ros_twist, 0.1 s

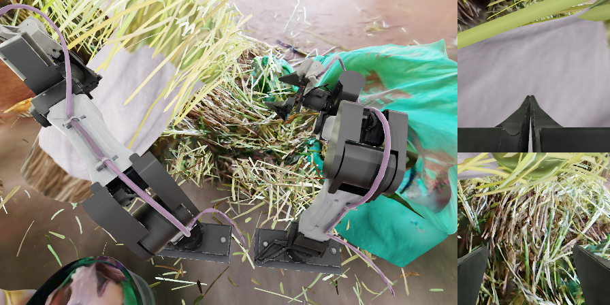R 401 -60 288, 41 91 0, 89 -41 19, 87. L 323 402 412, 86 35 -36, 48 -81 34, 0. Camera -85 2 842, 45 8 -89, 10 -99 -4

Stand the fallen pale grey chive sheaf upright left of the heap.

right_twist: {linear: {x: 0.000, y: 0.000, z: 0.000}, angular: {x: 0.00, y: 0.00, z: 0.00}}
right_gripper: {position: 0.087}
left_twist: {linear: {x: -0.058, y: -0.051, z: -0.008}, angular: {x: 0.08, y: 0.03, z: 0.03}}
left_gripper: {position: 0.000}
